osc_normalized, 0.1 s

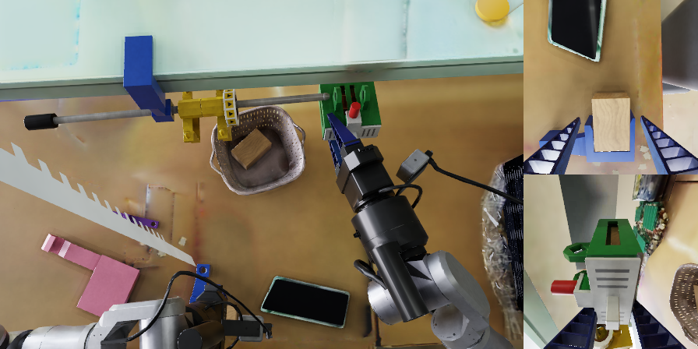R 490 -114 313, 94 29 -18, -17 -6 -98, 38. L 154 81 63, -1 -26 -97, -100 4 0, 78. Camera 253 2 924, 24 0 -97, 0 -100 0

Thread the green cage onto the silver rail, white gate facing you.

[-0.002, 0.038, -0.001, 0.000, 0.000, 0.000, 1.00, -0.002, 0.000, -0.001, 0.000, 0.000, 0.000, -0.49]
